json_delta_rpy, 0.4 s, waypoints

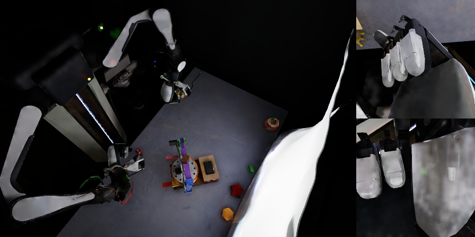R 197 -18 43, 14 70 -70, 98 -19 1, 31, tips 11 98 78, 9 42 83, 20 75 15, 38 74 5, 55 71 -2. L 193 383 61, 4 62 -79, -19 -77 -61, 34, tips 22 -100 76, 22 -40 77, 18 -72 14, 37 -71 2, 52 -70 -7. Camera 555 -161 951, -28 41 -87, 83 56 0

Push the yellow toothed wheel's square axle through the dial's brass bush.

{"right": {"position": {"x": 0.0, "y": -0.1, "z": 0.1}, "grip": 0.37, "thumb": {"thumb_x": 0.2, "thumb_y": -0.7, "thumb_z": -0.1}, "index": {"index_x": 0.1, "index_y": 0.8, "index_z": -0.2}}, "left": {"position": {"x": 4.3, "y": 22.1, "z": -27.4}, "rotation": {"roll": 0.3, "pitch": 0.0, "yaw": 0.2}, "grip": 0.42, "thumb": {"thumb_x": 0.1, "thumb_y": 0.6, "thumb_z": -0.1}, "index": {"index_x": 0.1, "index_y": -0.8, "index_z": -0.2}, "little": {"little_x": 0.0, "little_y": 0.0, "little_z": 0.1}}}
